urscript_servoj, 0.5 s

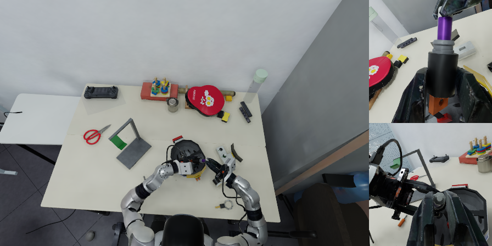R joints -26 -50 -2 -18 78 39 21, 333 -82 230, 57 82 0, 77 -54 -34, 13. L joints -52 39 -31 -16 -20 31 -33, 345 -34 189, 43 -86 -28, -83 -26 -49, 28. Camera 46 19 1061, 49 2 -87, 7 -100 2
servoj([-0.4613, -0.8679, -0.0361, -0.3147, 1.3583, 0.6730, 0.3699]) # right
rq_move(216) # right
servoj([-0.9006, 0.6730, -0.5358, -0.2807, -0.3485, 0.5467, -0.5773]) # left
rq_move(169) # left

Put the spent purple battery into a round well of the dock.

servoj([-0.5319, -1.0503, -0.1315, -0.3126, 1.6050, 0.8792, 0.0701]) # right
rq_move(255) # right
servoj([-0.9006, 0.6742, -0.5358, -0.2809, -0.3485, 0.5513, -0.5697]) # left
rq_move(212) # left
